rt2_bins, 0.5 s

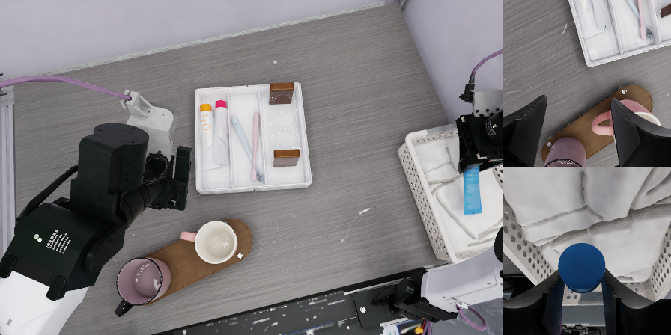R 239 -500 113, -4 2 -100, -13 -99 -2, 33. L 325 103 234, 58 -27 -77, -43 -90 -1, 63. Camera 151 -18 774, 27 -4 -96, -22 -97 -2

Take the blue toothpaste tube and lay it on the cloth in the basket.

0 125 122 120 126 129 131 255 128 128 130 128 126 127 77
